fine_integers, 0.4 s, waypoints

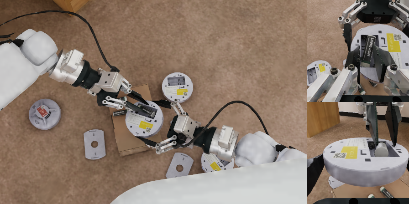R 364 24 215, 49 85 -18, 86 -50 0, 97. L 388 16 237, -43 -75 -50, -86 50 0, 21. Camera 102 37 1192, 30 -5 -95, -16 -99 0
36396,2363,21538,-17512,-10131,-14605,9675,38774,1578,23688,10758,-18775,6227,2063

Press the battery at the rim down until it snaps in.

36384,2403,21619,-17442,-10164,-14736,5622,38521,1054,24931,11654,-20377,5394,648
